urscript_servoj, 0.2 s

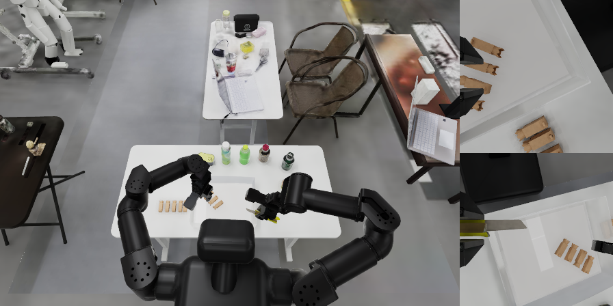R joints -111 -60 114 -137 -88 57 2, 321 -138 248, 12 32 -94, 97 -25 3, 23. L joints -82 29 -103 -74 -43 -61 -47, 440 128 120, 1 0 -100, 43 91 0, 29. Camera -91 -18 1378, 54 2 -84, 4 -100 0
servoj([-1.9400, -1.0534, 1.9955, -2.3862, -1.5326, 1.0012, 0.0290]) # right
rq_move(200) # right
servoj([-1.4301, 0.4999, -1.7983, -1.2899, -0.7509, -1.0668, -0.8131]) # left
rq_move(184) # left

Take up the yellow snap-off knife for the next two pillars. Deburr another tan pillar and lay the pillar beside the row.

rq_move(255) # right
servoj([-1.4200, 0.4326, -1.8023, -1.2423, -0.8105, -1.0903, -0.7598]) # left
